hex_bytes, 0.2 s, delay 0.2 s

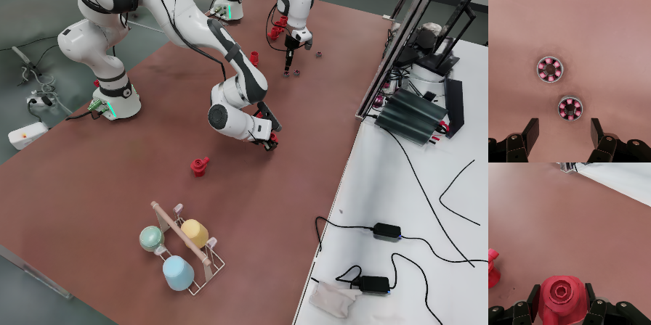R 154 772 701, 59 69 42, 48 12 -87, 56. L 278 799 1258, -1 100 0, -16 0 -99, 60. Camera 859, 5 80 60, 100 -6 0

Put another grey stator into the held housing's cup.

88E6B57F6938748954CDE8017FF8548008008004B3
